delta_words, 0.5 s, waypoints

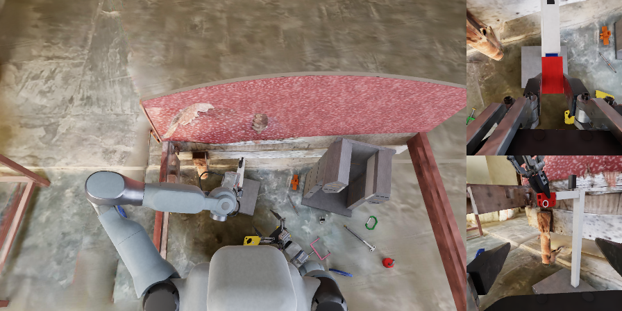R 124 1196 235, -65 0 76, 76 0 65, 101. L 10 1143 357, 15 88 45, 96 -4 -26, 24. Camera 1549, 0 91 40, 100 0 0

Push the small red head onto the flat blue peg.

R right 0 L up 1 away 1 tipaway 1 tipleft 1 close 24
